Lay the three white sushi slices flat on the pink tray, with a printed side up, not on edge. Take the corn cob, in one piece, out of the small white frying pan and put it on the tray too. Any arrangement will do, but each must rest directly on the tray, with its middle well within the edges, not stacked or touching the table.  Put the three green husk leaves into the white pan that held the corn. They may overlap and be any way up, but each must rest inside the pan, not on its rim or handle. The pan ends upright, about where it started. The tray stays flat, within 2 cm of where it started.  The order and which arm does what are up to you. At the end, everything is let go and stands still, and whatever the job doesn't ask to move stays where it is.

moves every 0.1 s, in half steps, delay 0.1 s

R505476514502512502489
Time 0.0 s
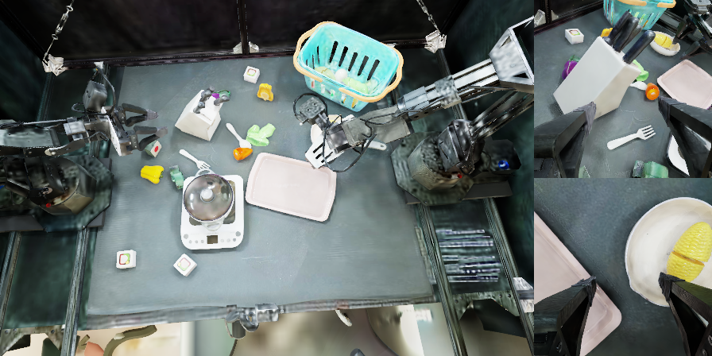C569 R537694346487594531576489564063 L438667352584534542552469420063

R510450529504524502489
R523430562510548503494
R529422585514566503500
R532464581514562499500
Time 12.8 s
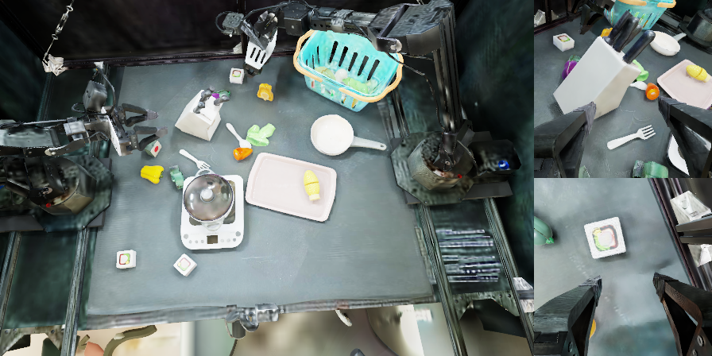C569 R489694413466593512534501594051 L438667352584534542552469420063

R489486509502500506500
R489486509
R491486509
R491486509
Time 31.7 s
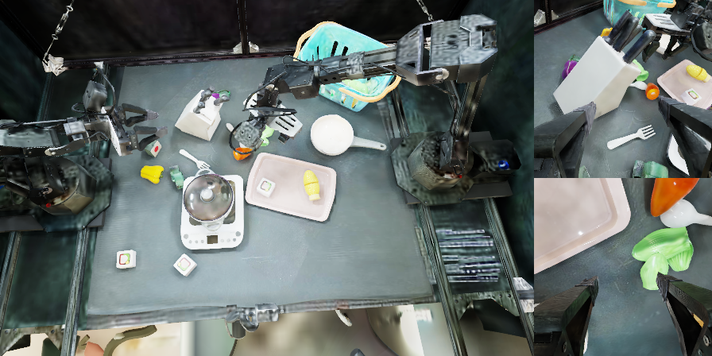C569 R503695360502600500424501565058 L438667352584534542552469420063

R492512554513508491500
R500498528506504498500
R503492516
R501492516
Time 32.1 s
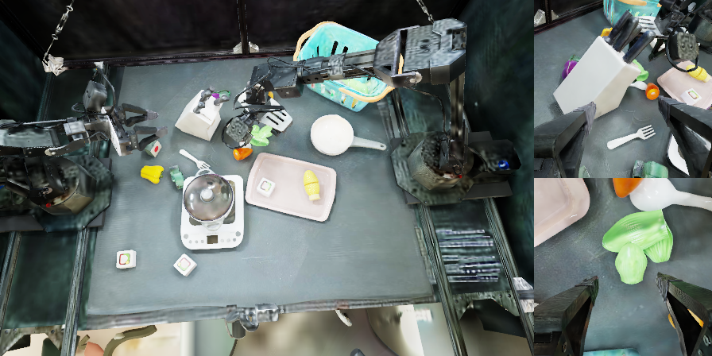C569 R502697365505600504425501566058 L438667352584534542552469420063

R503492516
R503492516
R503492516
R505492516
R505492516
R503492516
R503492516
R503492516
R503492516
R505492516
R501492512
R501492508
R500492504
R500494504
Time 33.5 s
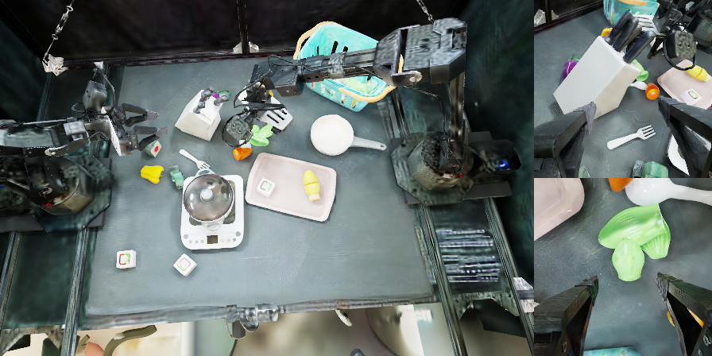C569 R502697366505600505426501567058 L438667352584534542552469420063

R500494504
R500492504
R500494504
R500494504
R500494504
R500494504
R500494502
R500494502
R500494502
R502496502
R504500504500498502500
R506502504
R508504503502496502500
R508504501
R508504501
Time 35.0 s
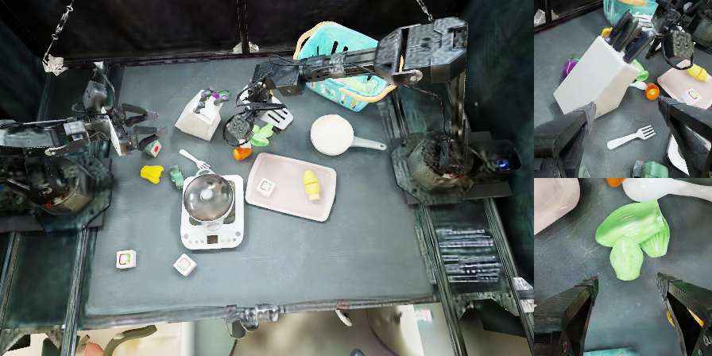C569 R503698367504600505426499567058 L438667352584534542552469420063

R506506500
R506506500
R506508500
R506510500
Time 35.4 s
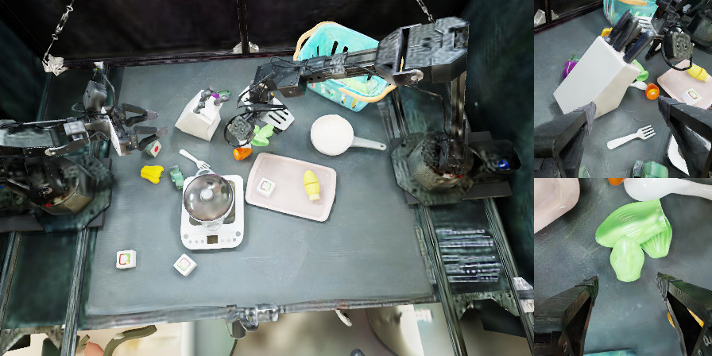C569 R503699367503600506425499567058 L438667352584534542552469420063

R506512500
R508512501
R508514501
R508516501
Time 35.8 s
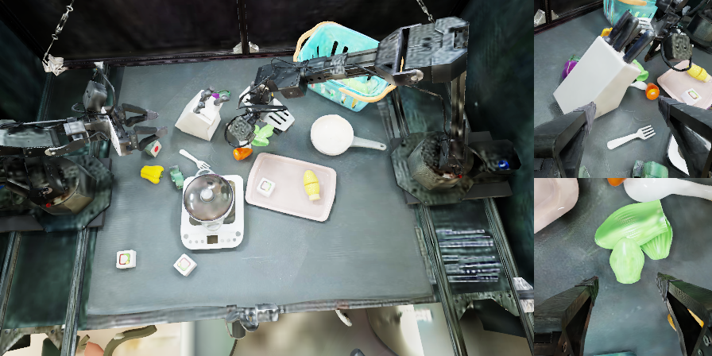C569 R503700367503600506425498566058 L438667352584534542552469420063

R508518501
R508520499
R508518499
R512522499498498494500
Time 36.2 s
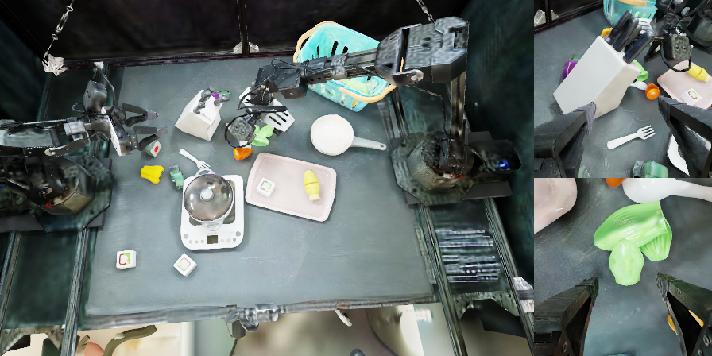C569 R502700367502600506425497566058 L438667352584534542552469420063

R512524499497498492500
R514526499497500492500
R512526497497500492500
R510522499498500494500
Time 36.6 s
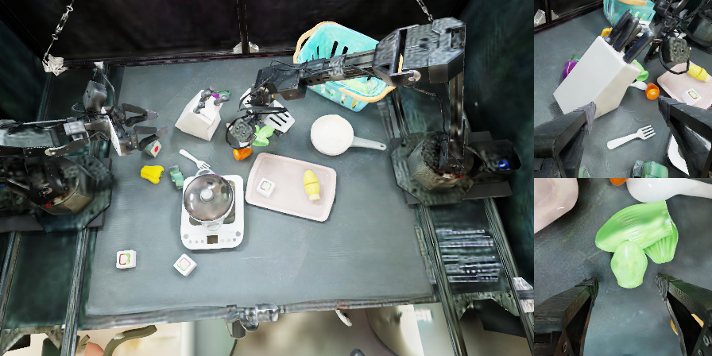C569 R503702367504600505425499566058 L438667352584534542552469420063

R510522497498498494500
R500500500500500500500
hold
R502502500
R502500500
hold
R493496487498498498500
R484492475496494496500
R485496481
R493508485498496496500
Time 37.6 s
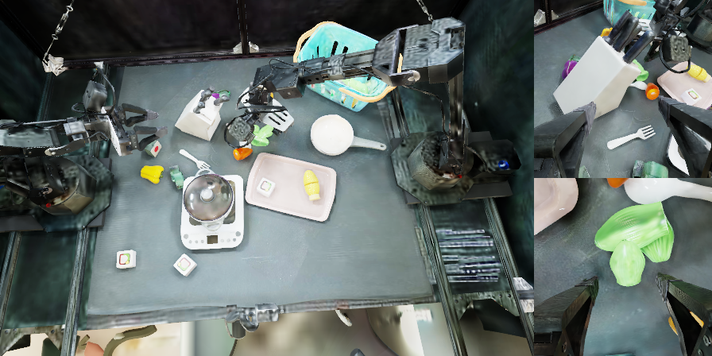C569 R502700366504600505425500566058 L438667352584534542552469420063

R497512492
R498510494
R498510496
R498508496
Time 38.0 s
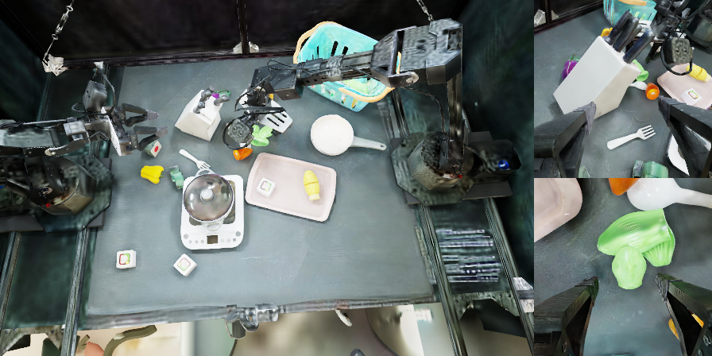C569 R502701366505600504425501566058 L438667352584534542552469420063

R498508496
R498508496
R498508496
R498506494
R498504494
R496502496
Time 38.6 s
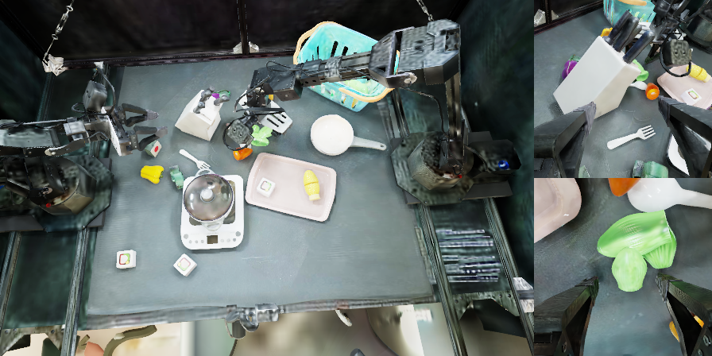C569 R502702366506600504425501566058 L438667352584534542552469420063

R498500496
hold
hold
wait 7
R504516496500500498460
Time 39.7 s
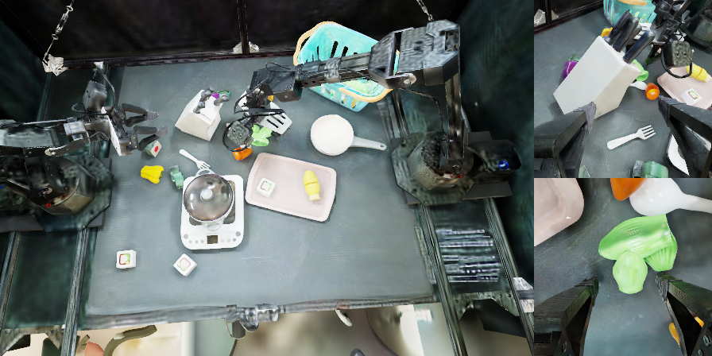C569 R502702365506600504424501565058 L438667352584534542552469420063

R510532495500500496460
R512530497500500496464
R516526495498500494477
R515524493498502494477
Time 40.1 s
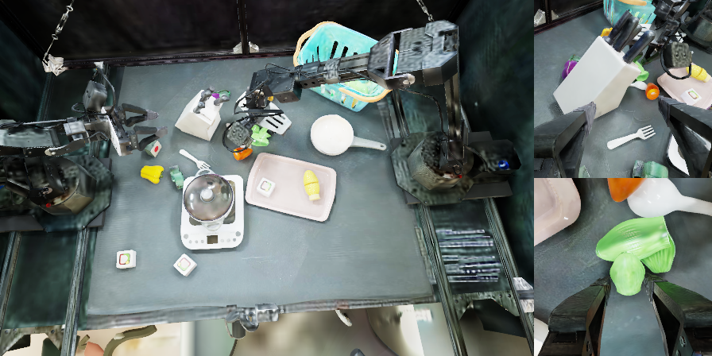C569 R501702366505600505424500565033 L438667352584534542552469420063

R515524493498502494477
R515526493498502494490
R516526495498502494490
R517526493496502494490
R517526493496502494490
R516526495498502494490
R516526495498502494490
R530498496498502496490
R544468498498504500490
R581436490498506498490
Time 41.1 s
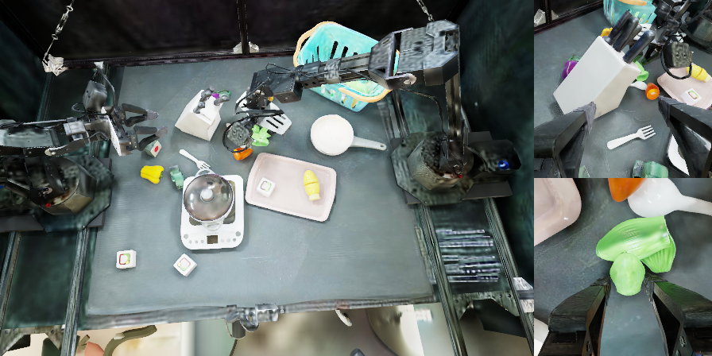C569 R504702365506600505424501565033 L438667352584534542552469420063

R601408486500508500490
R623410470504504498490
R634426457506500495490
R648470478509508489490
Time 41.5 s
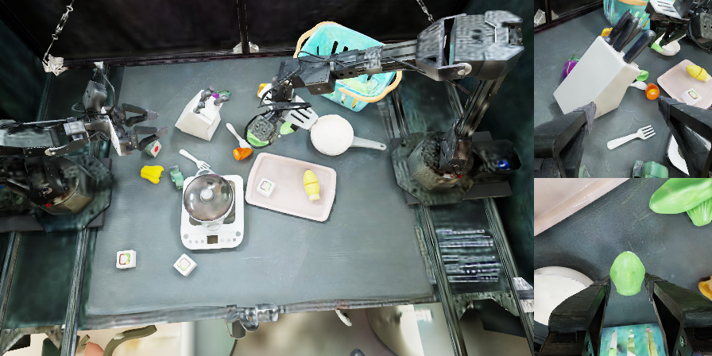C569 R522686360507600507424501566033 L438667352584534542552469420063

R656506501511518489490
R631544515509522491490
R601562516507518493490
R565570509503512492490
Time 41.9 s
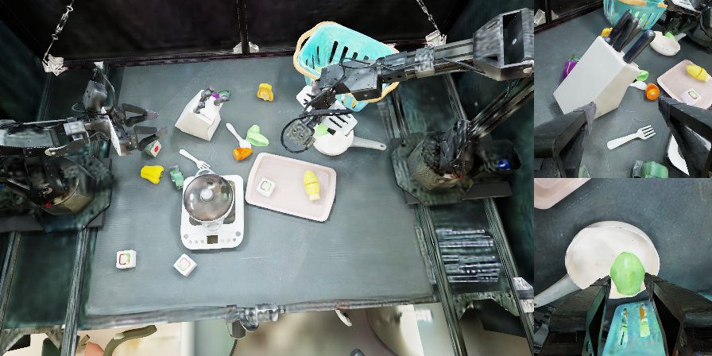C569 R543690360512599511430501571033 L438667352584534542552469420063

R544570504501508492490
R530564502499506492490
R524558502499504492490
R520538504498504494490
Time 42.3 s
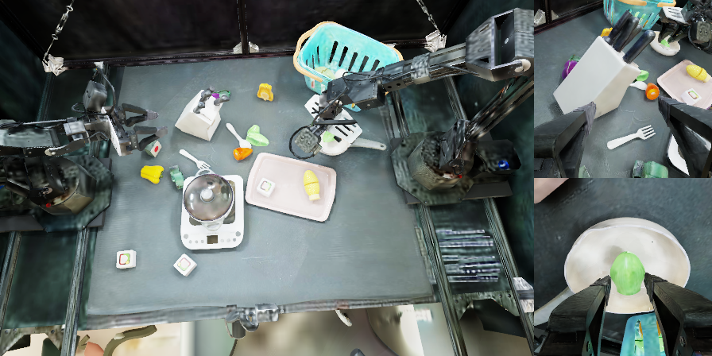C569 R546699360514598511431501572033 L438667352584534542552469420063

R520524502498504494490
R512504503500504498490
R504492504500504502490
R506494502
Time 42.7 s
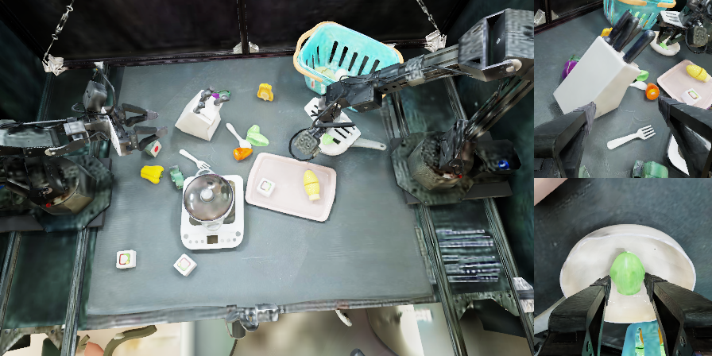C569 R546700360513598511431501572033 L438667352584534542552469420063

R506496504
R508500505
R508502505
R508502505
R508502505
R508502503
R508502503
R508502503
R508502503
R508502503
R508502503
R508502503
R508502501
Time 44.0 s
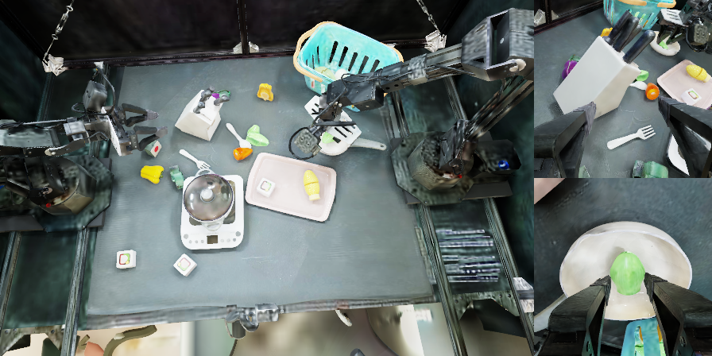C569 R546699361512599511432500573033 L438667352584534542552469420063

R506502500
R506502500
R506502498
R506502498
R506502498
R506502498
R506502498
R506502498
R506504498
R506504498
R504502498
R504502498
R504502498500500498520
R504502498500500498520
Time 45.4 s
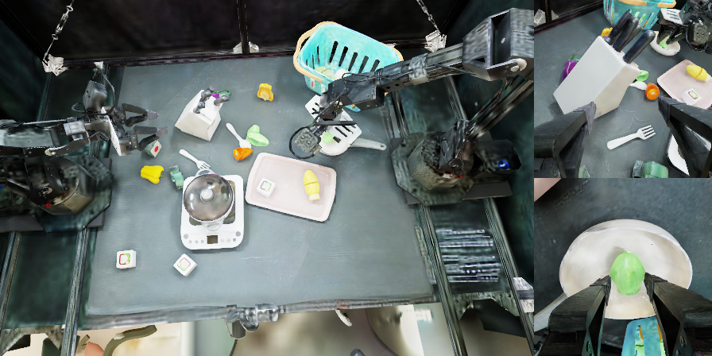C569 R546699361512599511432500573035 L438667352584534542552469420063

R504502500500500498516
hold
hold
hold
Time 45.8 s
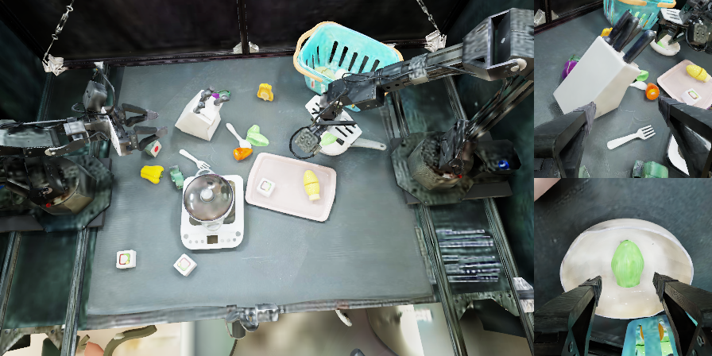C569 R546699361513599511432500573051 L438667352584534542552469420063

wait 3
R498472498500500502500
R492444497500500504500
R475424488500484506500
R457418481500468506500
R444438469500440506500
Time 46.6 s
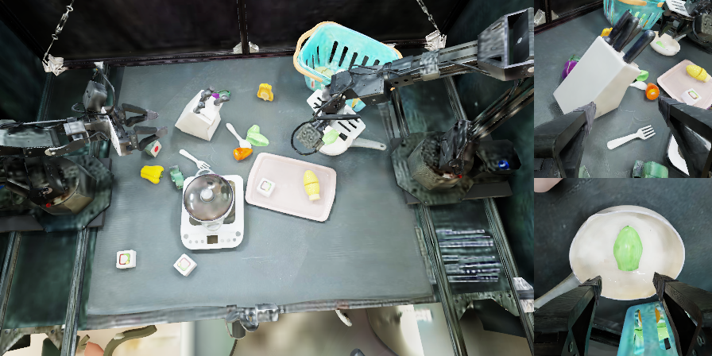C569 R545689360512599512427501568051 L438667352584534542552469420063

R435458465500420504500
R427480458500412504500
R419490453498410506500
R417500455498410504500
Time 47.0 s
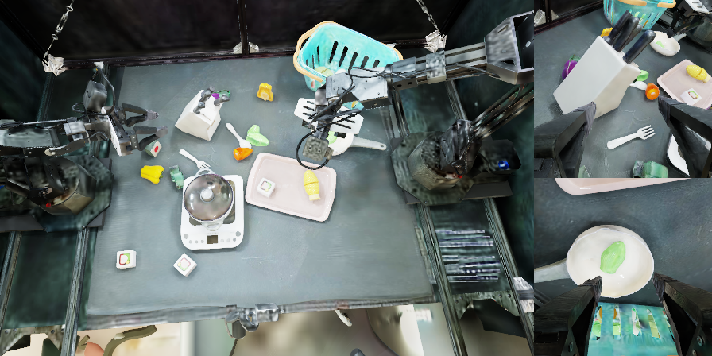C569 R535685354504599515403500523051 L438667352584534542552469420063

R417500461496412506500
R414504473498412506500
R411504485500412506500
R403506510507414507500
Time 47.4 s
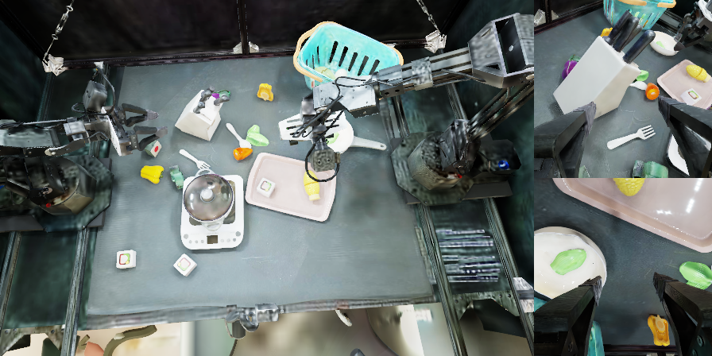C569 R522686350494599513405499468051 L438667352584534542552469420063

R397510532511416507500
R388518551511420509500
R383524561511422511500
R402528546509434509500
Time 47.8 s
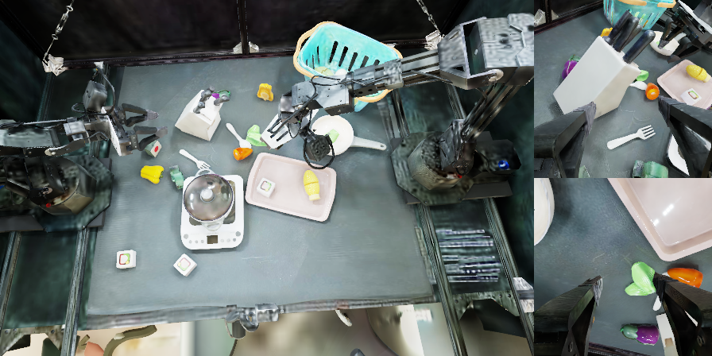C569 R504690356484598513436499423051 L438667352584534542552469420063

R420526528509446509500
R451516510506468504500
R474506504502486502500
R488498503
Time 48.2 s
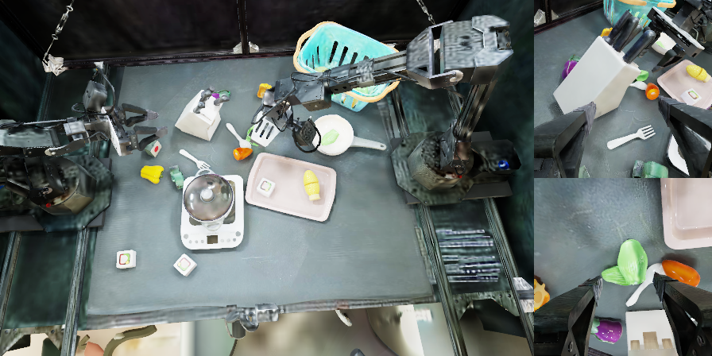C569 R496694359479597512455501411051 L438667352584534542552469420063

R490494503
R492494503
R492492503
R494494502
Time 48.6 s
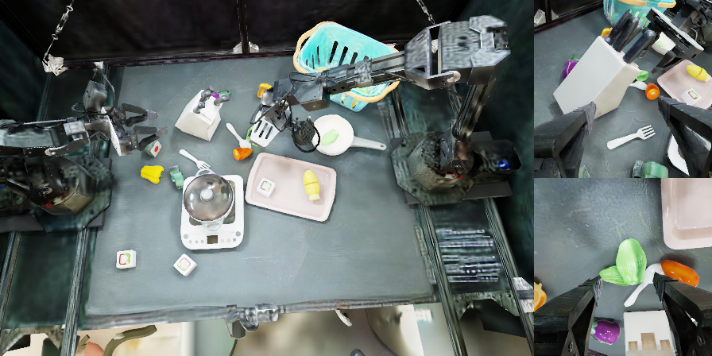C569 R496694359479597512455501410051 L438667352584534542552469420063

R492494501
R492494501
R496498502
R498498502
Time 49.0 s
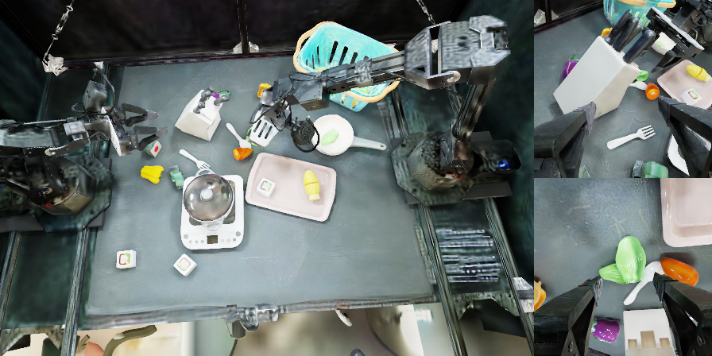C569 R495694359478597512456501410051 L438667352584534542552469420063

R498498502
R498498502
R498498502
R498498502
R498498502
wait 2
R498502500
R500506500
R502510500500498500500
R504512500
R506516498500498500500
R510520497
R512520497500496498500
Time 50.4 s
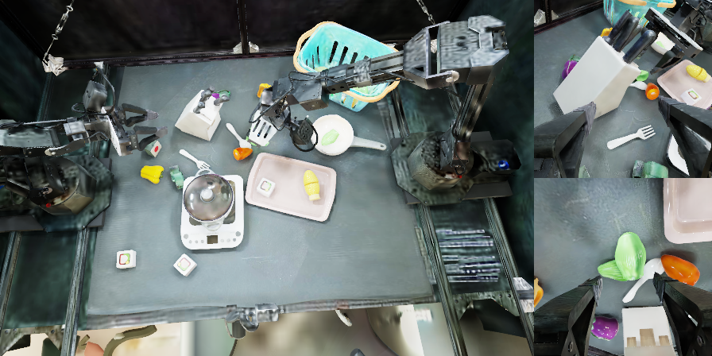C569 R494694360477596512457500410051 L438667352584534542552469420063

R514518497
R512518497
R512520499
R512522499
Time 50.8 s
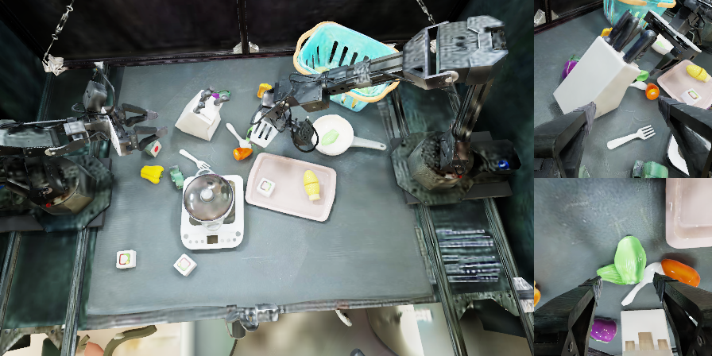C569 R494696359476596512458500409051 L438667352584534542552469420063

R512522499
R512520499
R512520499
R512520499
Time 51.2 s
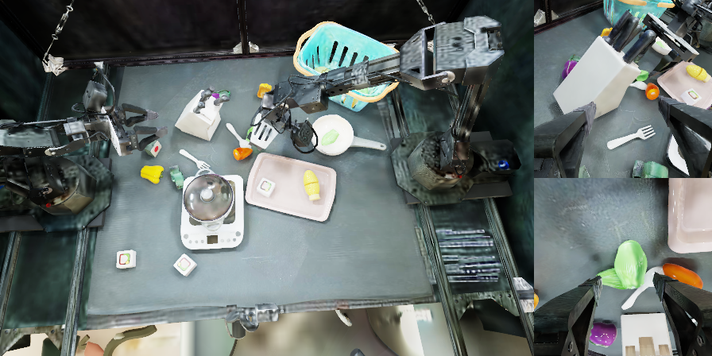C569 R494698360476596511458500409051 L438667352584534542552469420063

R512520497
R514522499
R512520499
R512518497
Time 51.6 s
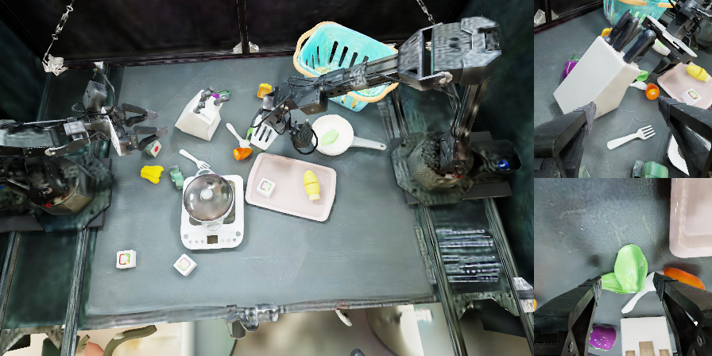C569 R494699359476596511458500409051 L438667352584534542552469420063

R514520497
R516522497
R516520497500500494500
R514520497498500494500
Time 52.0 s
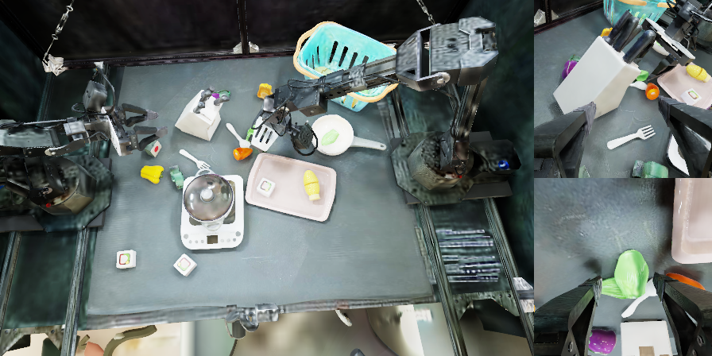C569 R494701359476596512459501409051 L438667352584534542552469420063

R516520497498502494500
R514518497498502494500
R514518497
R500500500500500500500
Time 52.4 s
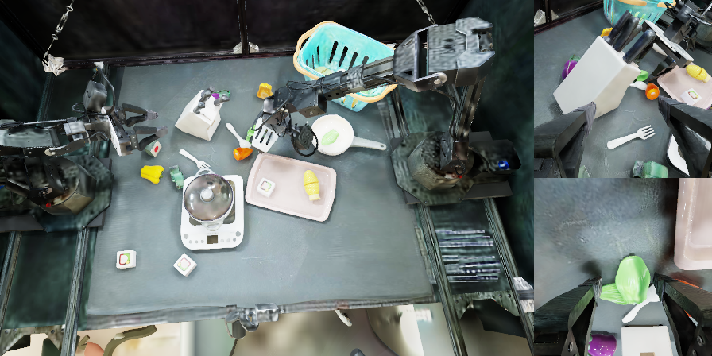C569 R495702359477597511459501409051 L438667352584534542552469420063

hold
R500500500
hold
R502508500500500498460
R502518500498500496460
R502518500500500496470
R502516500500500498474
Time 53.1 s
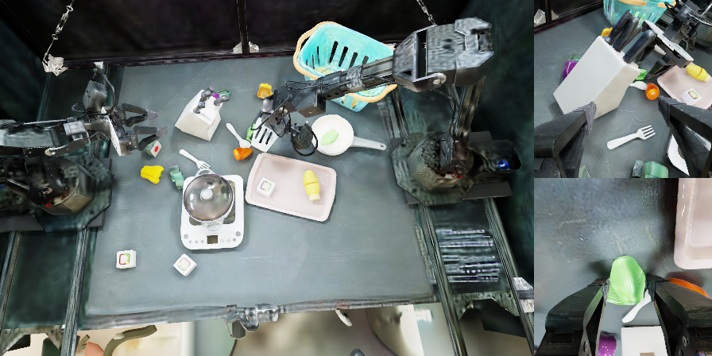C569 R495702359478597511459501409036 L438667352584534542552469420063

R502516500500500498474
R502516500500500498474
R502516500
R504516500
R504516500
R504516500
R504514500
R504514500
R500472500500500502490
R496432502502500504490
R526390504500516502490
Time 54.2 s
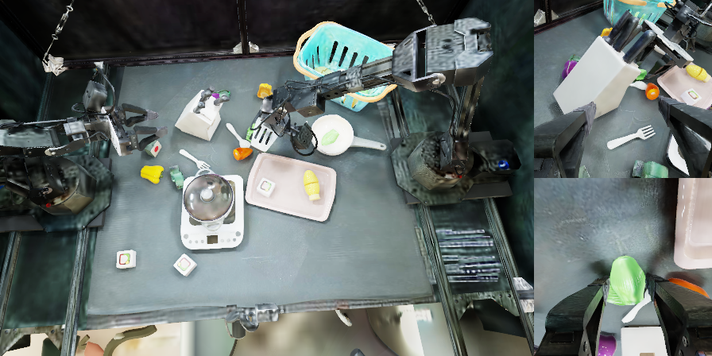C569 R495700360478597511459501409036 L438667352584534542552469420063

R554364504498532502490
R598374504494556500490
R628398500492570495490
R654446500493582493490
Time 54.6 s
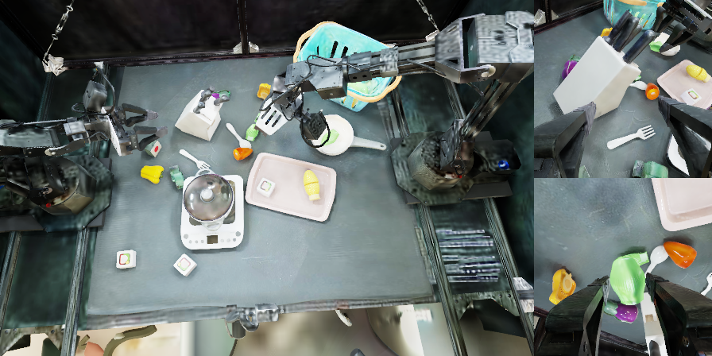C569 R507678360481597514434498425036 L438667352584534542552469420063

R665480499493588493490
R663530499495588494490
R657564499495584494490
R625592498497566492490
